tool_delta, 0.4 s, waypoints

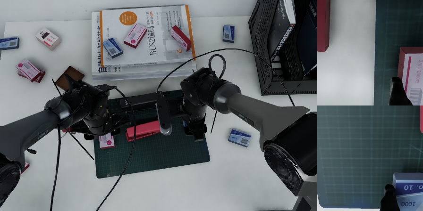R 87 817 289, 1 100 0, -16 0 99, 53. L -134 818 256, 0 100 0, 99 0 16, 36. Camera 854, 0 93 38, 100 0 0

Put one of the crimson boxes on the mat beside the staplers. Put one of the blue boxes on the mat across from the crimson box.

R499498513499500501494 L497498514500500500494
